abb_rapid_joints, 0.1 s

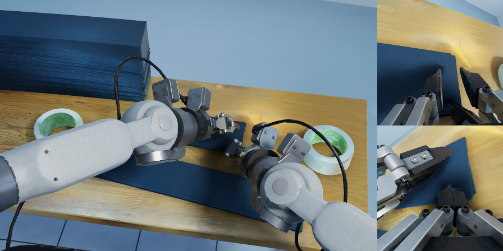R joints 11 66 -56 76 129 -1 36, 731 51 17, 69 38 -61, -3 -83 -55, 0. L joints 150 61 -99 -68 -146 12 -16, 766 54 35, 62 -43 -65, -3 -85 53, 24. Camera 104 17 806, 64 13 -76, 20 -98 0
T_ROB_R: MoveAbsJ [11.0,65.9,-56.4,75.9,128.7,-1.2,35.9], vmax, fine, tool0;
T_ROB_R: g_MoveTo 0.0;
T_ROB_L: MoveAbsJ [150.1,60.9,-98.6,-67.7,-145.7,12.2,-15.8], vmax, fine, tool0;
T_ROB_L: g_MoveTo 24.4;

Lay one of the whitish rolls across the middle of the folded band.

T_ROB_R: MoveAbsJ [10.7,66.0,-56.7,75.6,128.9,-1.5,36.2], vmax, fine, tool0;
T_ROB_L: MoveAbsJ [146.4,55.2,-98.2,-73.2,-145.5,13.9,-17.9], vmax, fine, tool0;
T_ROB_L: g_MoveTo 31.9;
